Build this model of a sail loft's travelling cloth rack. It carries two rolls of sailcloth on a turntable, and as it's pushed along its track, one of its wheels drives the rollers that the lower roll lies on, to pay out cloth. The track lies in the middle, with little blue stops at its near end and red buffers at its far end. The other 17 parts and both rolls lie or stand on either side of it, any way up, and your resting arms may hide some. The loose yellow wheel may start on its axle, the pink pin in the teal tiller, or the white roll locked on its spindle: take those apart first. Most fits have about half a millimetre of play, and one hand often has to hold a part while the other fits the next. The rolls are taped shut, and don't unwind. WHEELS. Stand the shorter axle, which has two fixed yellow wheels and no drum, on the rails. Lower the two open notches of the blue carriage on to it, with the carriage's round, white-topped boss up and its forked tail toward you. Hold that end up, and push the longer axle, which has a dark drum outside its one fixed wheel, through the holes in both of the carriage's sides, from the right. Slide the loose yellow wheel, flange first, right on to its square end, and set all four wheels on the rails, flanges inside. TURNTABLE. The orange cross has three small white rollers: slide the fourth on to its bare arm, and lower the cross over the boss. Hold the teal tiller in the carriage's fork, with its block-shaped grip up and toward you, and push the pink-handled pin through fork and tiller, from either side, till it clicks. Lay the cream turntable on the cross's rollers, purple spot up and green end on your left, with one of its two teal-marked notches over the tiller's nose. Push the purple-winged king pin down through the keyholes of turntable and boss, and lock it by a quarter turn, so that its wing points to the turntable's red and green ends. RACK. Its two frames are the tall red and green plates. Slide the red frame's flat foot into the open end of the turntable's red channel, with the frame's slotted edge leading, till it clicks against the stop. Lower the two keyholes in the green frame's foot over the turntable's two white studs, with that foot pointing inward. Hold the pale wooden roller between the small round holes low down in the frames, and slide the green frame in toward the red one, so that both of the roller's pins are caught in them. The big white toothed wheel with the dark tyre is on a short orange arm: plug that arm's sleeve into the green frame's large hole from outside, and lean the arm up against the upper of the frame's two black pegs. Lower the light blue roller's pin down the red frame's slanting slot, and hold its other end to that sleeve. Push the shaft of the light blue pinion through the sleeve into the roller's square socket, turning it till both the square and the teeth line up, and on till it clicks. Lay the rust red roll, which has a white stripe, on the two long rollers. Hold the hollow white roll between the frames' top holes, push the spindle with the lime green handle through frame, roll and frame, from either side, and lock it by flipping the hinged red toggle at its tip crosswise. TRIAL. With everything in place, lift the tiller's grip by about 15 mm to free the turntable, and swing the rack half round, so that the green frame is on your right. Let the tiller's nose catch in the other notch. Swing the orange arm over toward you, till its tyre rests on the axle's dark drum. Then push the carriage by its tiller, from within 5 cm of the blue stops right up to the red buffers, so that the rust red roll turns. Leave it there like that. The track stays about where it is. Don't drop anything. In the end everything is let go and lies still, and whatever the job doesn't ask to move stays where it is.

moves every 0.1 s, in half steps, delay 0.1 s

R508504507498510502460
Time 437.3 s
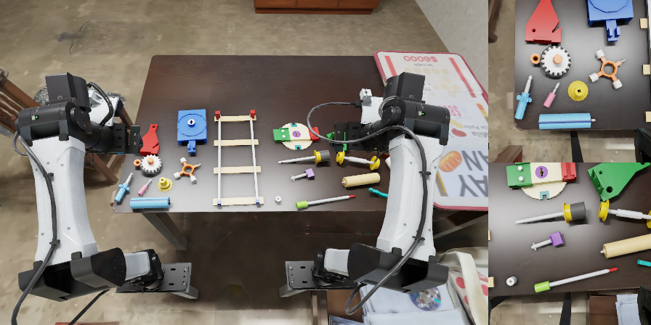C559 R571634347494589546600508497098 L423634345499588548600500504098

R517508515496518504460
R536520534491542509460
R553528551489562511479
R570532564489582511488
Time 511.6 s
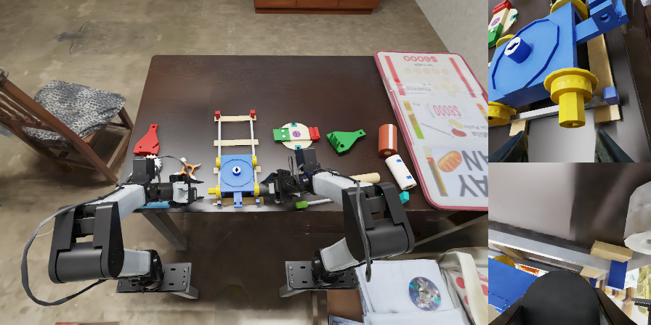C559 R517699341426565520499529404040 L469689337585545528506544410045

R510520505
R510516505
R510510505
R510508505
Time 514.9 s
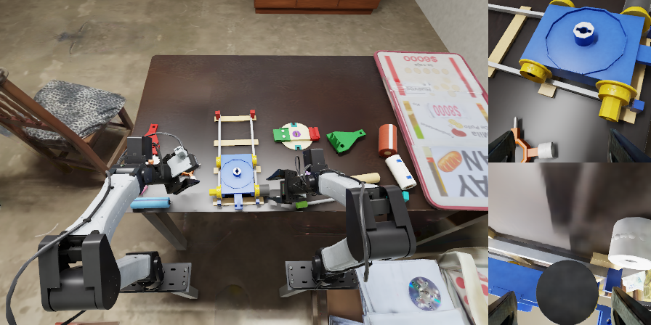C559 R524697342428566523496529404063 L463677348560568542549510413062

R519466491494472472500 L443520550461404517500
R523472486489466461500 L441514550469402514500
R533478478484456445500 L443522550477404514500
R540488463476450435500 L443532550481408513500
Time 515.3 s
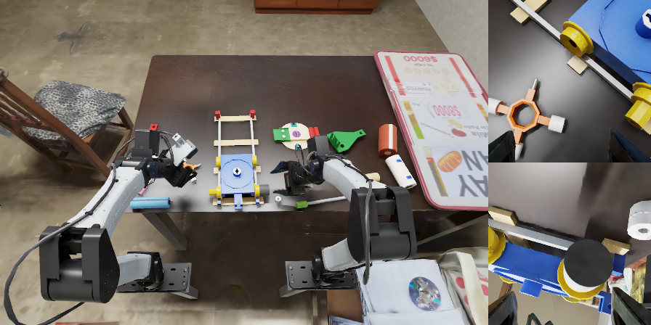C559 R527689346436574518510532406063 L457681354538580547579498439062

R542512443471446430500 L451552545487422513500
R548530431467444428500 L459558547495436512500
R544540431470452438500 L469544542503454512500
R540538443475462448500 L476538532505466510500
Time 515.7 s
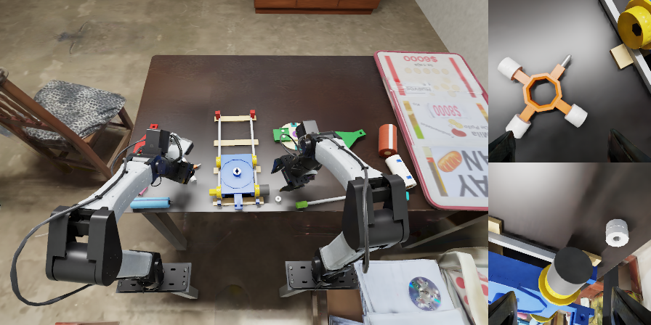C559 R530691343459591499540517410063 L452690358521587545594496465062

R533524458482474465500 L481522521507478510500
R524512472486482477500 L485510517509484509500
R517504481489488485500 L489504515511490509500
R513504483489490489500 L491506511509492509500
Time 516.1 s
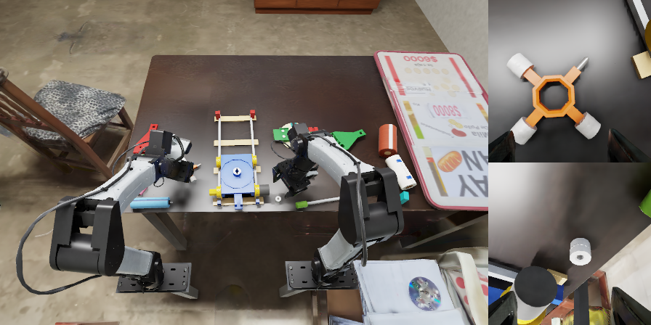C559 R533693339469595494547510412063 L451692359518587546596496471062

R509502483489490491500 L491506509507492510500
R509502483489492491500 L491504509507492510500
R507502484490492493500 L491502509506494508500
R505500486492496495500 L492502506504496506500
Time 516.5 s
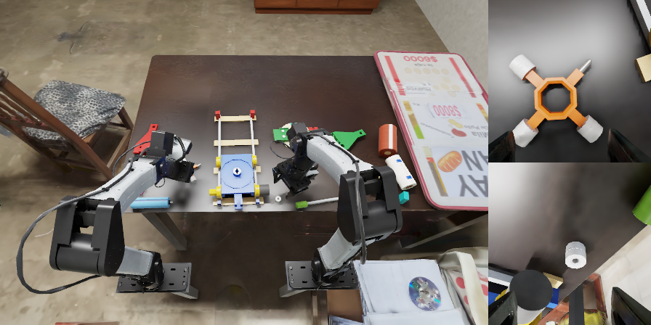C559 R534694339472596491550506414063 L451693360515586548596499473062

R503500490494498498500 L494500504
R502500494 L498498504
hold
hold
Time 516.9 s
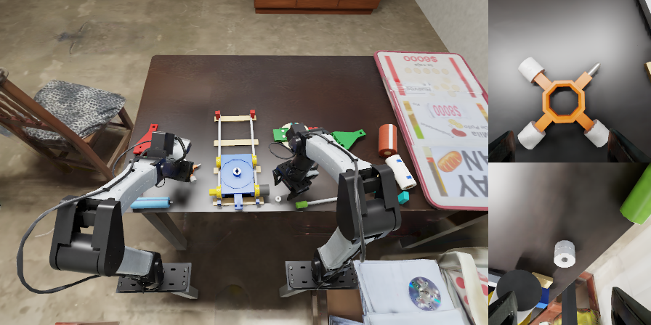C559 R534694337474596488551503414063 L450693360512586550597501475062

hold
hold
R498500502500500500471
R498500502500500500471
R500500502502500500484
